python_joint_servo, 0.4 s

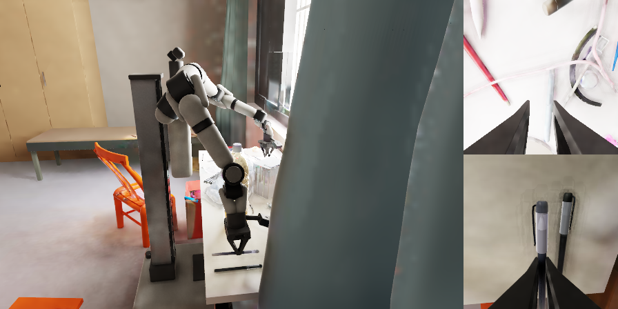R joints -52 91 -92 -84 74 26 -12, 165 -556 44, 5 -9 -99, 0 -100 10, 7. L joints -46 45 -59 -91 -4 51 -59, 467 246 49, -1 0 -100, -93 -36 1, 24. Camera 46 -1248 614, 13 93 -34, 99 -14 0
right.servo_j([-0.903, 1.587, -1.605, -1.460, 1.287, 0.454, -0.207])
right.gripper.move(0.007)
left.servo_j([-0.804, 0.785, -1.026, -1.580, -0.074, 0.897, -1.029])
left.gripper.move(0.024)

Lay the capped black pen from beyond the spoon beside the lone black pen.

right.servo_j([-0.886, 1.574, -1.602, -1.446, 1.298, 0.436, -0.199])
right.gripper.move(0.000)
left.servo_j([-0.790, 0.794, -1.028, -1.590, -0.069, 0.898, -1.010])
